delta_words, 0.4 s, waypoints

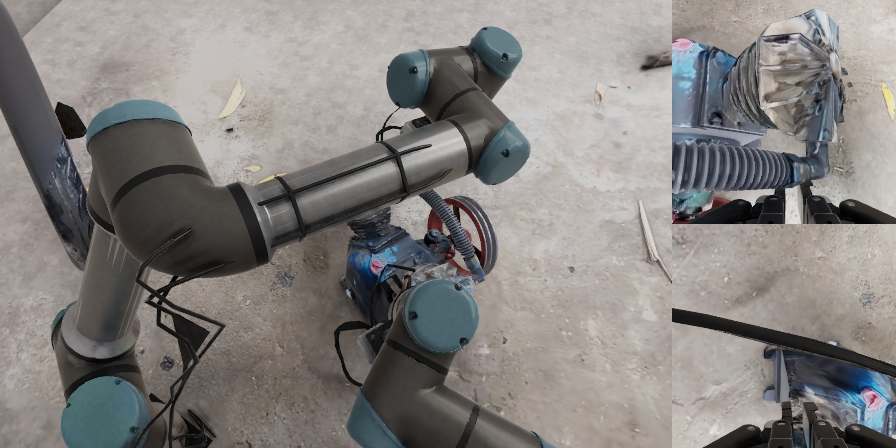R 111 777 337, 1 92 40, -51 -34 79, 13. L 139 774 618, -29 96 2, -52 -17 84, 13. Camera 1011, 0 83 55, 100 0 0

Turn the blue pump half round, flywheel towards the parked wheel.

R right 30 up 2 near 1 tipaway 1 ccw 12 open 1 L left 43 up 4 away 1 ccw 14 close 1
